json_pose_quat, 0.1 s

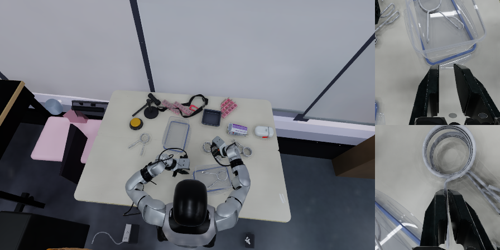R 376 -121 38, 24 51 -82, 75 -63 -17, 5. L 234 23 105, -7 -70 -71, -99 10 0, 18. Camera -98 10 1175, 49 3 -87, 6 -100 1
{"right": {"position": [0.376, -0.121, 0.038], "rotation": [0.196, -0.876, -0.381, -0.222], "gripper": 0.005}, "left": {"position": [0.234, 0.023, 0.105], "rotation": [0.284, 0.618, -0.686, 0.257], "gripper": 0.018}}

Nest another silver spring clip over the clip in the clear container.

{"right": {"position": [0.375, -0.121, 0.049], "rotation": [0.198, -0.877, -0.380, -0.220], "gripper": 0.000}}
